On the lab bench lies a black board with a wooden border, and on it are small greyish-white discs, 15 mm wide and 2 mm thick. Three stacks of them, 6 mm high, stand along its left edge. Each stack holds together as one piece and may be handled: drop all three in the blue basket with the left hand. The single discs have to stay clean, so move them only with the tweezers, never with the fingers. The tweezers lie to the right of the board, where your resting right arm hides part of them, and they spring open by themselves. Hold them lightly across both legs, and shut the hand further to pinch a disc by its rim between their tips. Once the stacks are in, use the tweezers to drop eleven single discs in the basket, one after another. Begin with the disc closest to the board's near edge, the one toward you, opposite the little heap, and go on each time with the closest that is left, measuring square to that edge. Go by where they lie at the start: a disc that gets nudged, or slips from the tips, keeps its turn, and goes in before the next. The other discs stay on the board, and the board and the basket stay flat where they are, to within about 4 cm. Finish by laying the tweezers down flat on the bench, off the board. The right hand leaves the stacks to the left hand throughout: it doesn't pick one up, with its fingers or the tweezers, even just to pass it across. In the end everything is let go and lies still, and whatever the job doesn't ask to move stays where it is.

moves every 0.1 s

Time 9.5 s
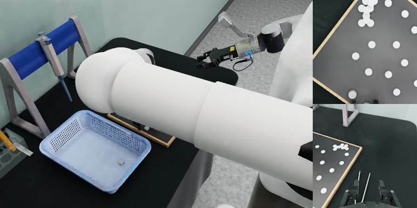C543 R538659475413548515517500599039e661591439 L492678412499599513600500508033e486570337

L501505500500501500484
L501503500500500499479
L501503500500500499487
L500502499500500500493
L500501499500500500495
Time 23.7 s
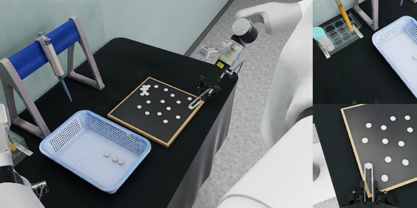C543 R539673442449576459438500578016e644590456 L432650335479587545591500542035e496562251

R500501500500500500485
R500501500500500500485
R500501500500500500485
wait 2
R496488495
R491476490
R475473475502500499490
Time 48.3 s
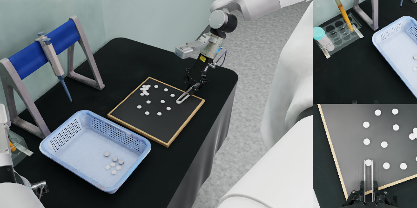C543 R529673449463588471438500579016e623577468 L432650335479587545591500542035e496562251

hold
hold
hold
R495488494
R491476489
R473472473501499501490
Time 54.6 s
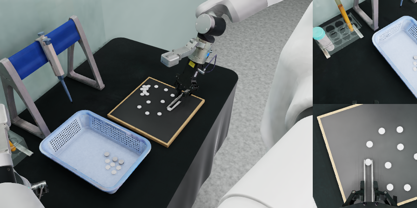C543 R520671439468591473439501579016e609575470 L432650335479587545591500542035e496562251

R472468471502500499490
R460470459503500499490
R454470449502497500490
R456471452502498499490
R454473452502499499490
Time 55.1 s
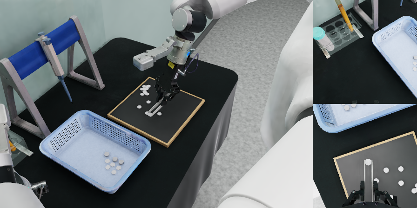C543 R502658418472593477439501579016e588575467 L432650335479587545591500542035e496562251

R454475451502499499490
R454489450
R455503449
R460518450
R460524451e453507459
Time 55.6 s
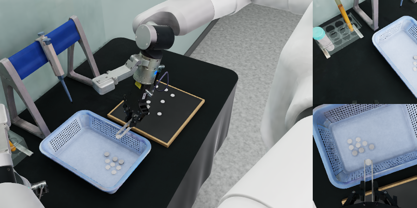C543 R480658393473594478438501579016e562581453 L432650335479587545591500542035e496562251

R467523459e461501462
R472519471
R483509487
R495503496
R499500502
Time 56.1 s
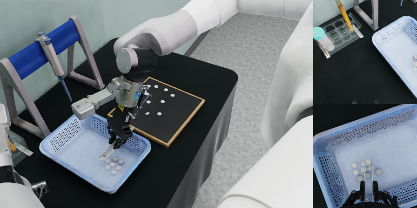C543 R472665382473594478438501579016e551583441 L432650335479587545591500542035e496562251

R499499502
R499499502
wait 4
R499499500500500501514
R499499500500500501505
R510492513
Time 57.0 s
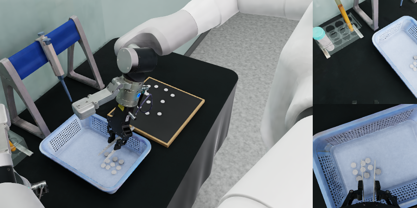C543 R472664383473594478438501578023e553582443 L432650335479587545591500542035e496562251

R520485525e518480526
R530477540e529471537
R536473549
R540480553
R541488553
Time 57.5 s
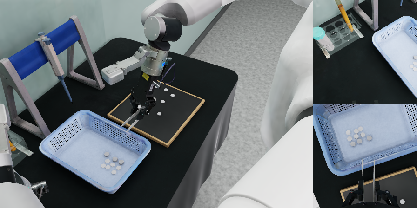C543 R489654404472593478438500578022e570571460 L432650335479587545591500542035e496562251

R542506552
R541520551500501501500
R543529549
R543531549498501500500
R537527541
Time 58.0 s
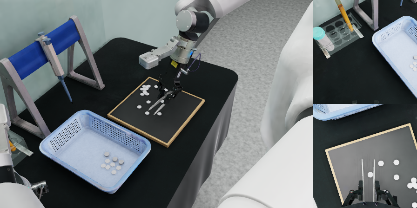C543 R508664429470592476438500578022e594569469 L432650335479587545591500542035e496562251

R533524535
R518513518
R507506506
hold
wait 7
R496506497500500501500
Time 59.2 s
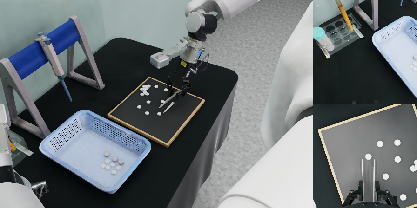C543 R514669436470592476439500579022e600570470 L432650335479587545591500542035e496562251

R492511494499500502500
R495511494
R498508497
R499503499
hold
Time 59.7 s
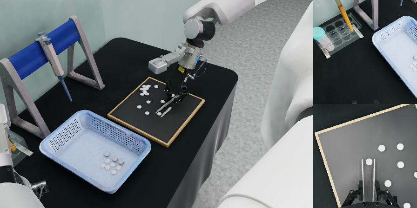C543 R512673434469592476438500579022e598572470 L432650335479587545591500542035e496562251

R499500500500500500478
R499501500500500500478
R500501500500500500485
R500500500500500500485
R500500500500500500485
hold
R495486494
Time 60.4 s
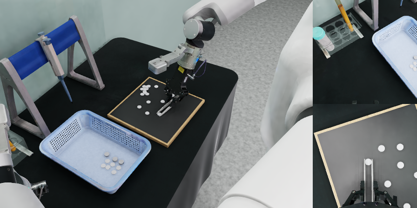C543 R512672434470592476439501579016e596571469 L432650335479587545591500542035e496562251

R489472489501500499490
R471464474502499499490
R459465461503499498490
R454466454503498498490
R454467455503498498490
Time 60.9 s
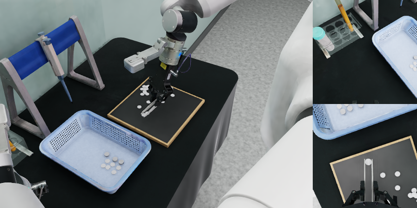C543 R497657418475595479439502579016e580569464 L432650335479587545591500542035e496562251

R453479454
R452491452502499500490
R456512453
R458526453
R467529462
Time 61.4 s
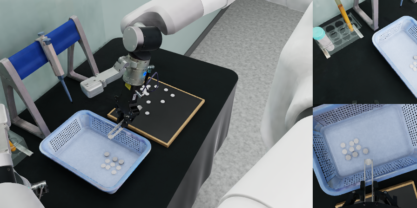C543 R475660395476595481438500578016e556573448 L432650335479587545591500542035e496562251

R473525469e471508465
R486514485e485501480
R497504497
R499500504
R499500503
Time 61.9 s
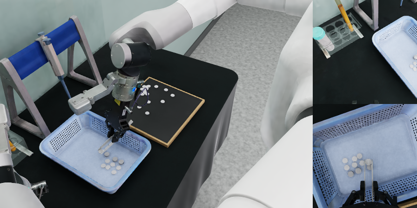C543 R470665388476595481438500578016e549576440 L432650335479587545591500542035e496562251

R499499503
R500499502
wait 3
R500500501500500500514
R500500500500500500505
R509492511
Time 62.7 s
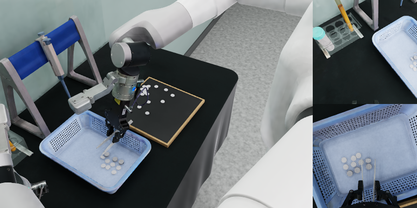C543 R471664389476595481438500578023e550574442 L432650335479587545591500542035e496562251

R517484522
R525475536
R531470540e536469536
R536478546e541471535
R538488550
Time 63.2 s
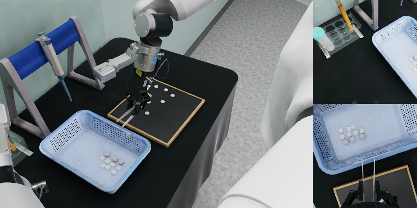C543 R485654409476595481438500578022e566565457 L432650335479587545591500542035e496562251

R540503550500501500500
R539511548
R541516548499501500500
R540516549
R540517549499501501500
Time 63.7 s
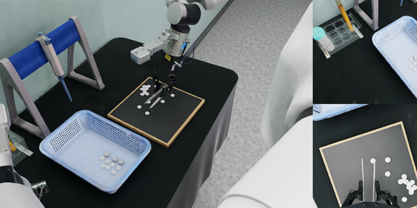C543 R505660434474595480438500578022e589562468 L432650335479587545591500542035e496562251

R540517548
R541517548
R540516549499501500500
R534514543e536509502
R528512536e529510500
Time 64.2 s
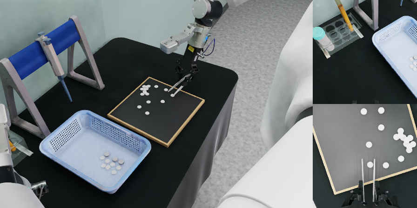C543 R524667457474594479438500578022e608564470 L432650335479587545591500542035e496562251

R514506516
R504502505
hold
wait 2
R496506496
R492511494
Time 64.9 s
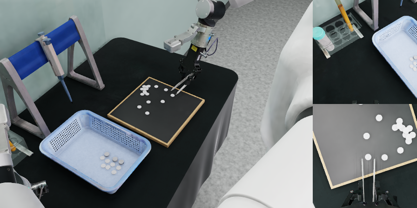C543 R525670459473594479439500579022e610565470 L432650335479587545591500542035e496562251

R494511495
R497507497
R499504499
R499501499
R499501499500500501478
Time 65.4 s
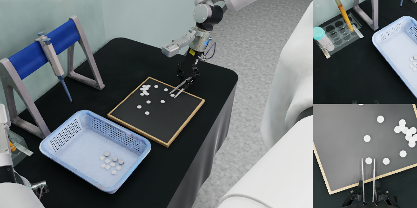C543 R524672458473594479438500579019e608567470 L432650335479587545591500542035e496562251

R499501499500500501478
R500501499499500500485
R500501500500500500485
R500501500500500500485
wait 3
R495488493
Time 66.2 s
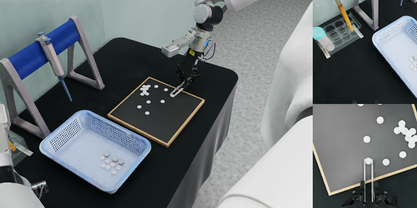C543 R524672458473594479439500579016e607566470 L432650335479587545591500542035e496562251

R489475486501500499490
R472471467
R459475453501499500490
R456479446502498498490
R457480446502498498490
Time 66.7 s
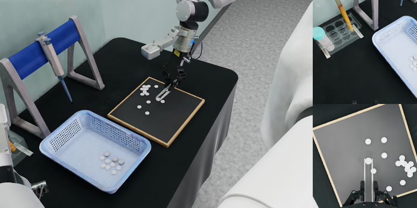C543 R509661439477595481440501580016e593564469 L432650335479587545591500542035e496562251

R458481446e452507488
R458481447502498499490e451508484
R458482446
R457482445501499499490
R458494447
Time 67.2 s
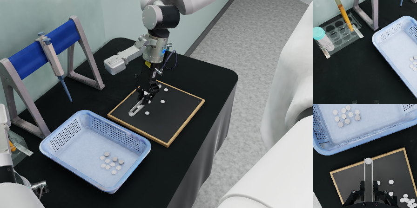C543 R488653413480597484439500579016e568568458 L432650335479587545591500542035e496562251

R457505445e448504461
R461519447e452507456
R461525452
R468525460
R475522466
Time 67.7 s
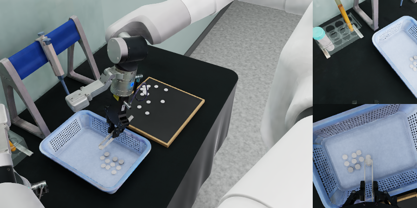C543 R469662388479596484438500579016e547573438 L432650335479587545591500542035e496562251

R487512483
R496504494
R499500502
hold
hold
hold
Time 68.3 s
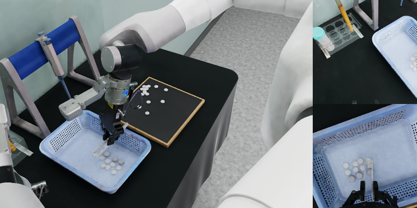C543 R467664385480597484439500579016e545575434 L432650335479587545591500542035e496562251

R500500500500500500514
R500500500500500500505
R509492513
R519485526
R527476543e528472540
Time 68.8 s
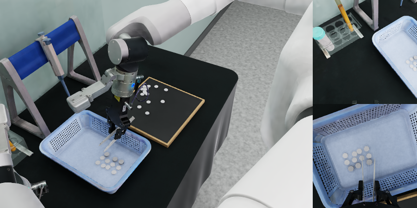C543 R473661391480597483438501579022e550572441 L432650335479587545591500542035e496562251

R533471548e535465543
R537477556
R539485556
R540502555
R539513554
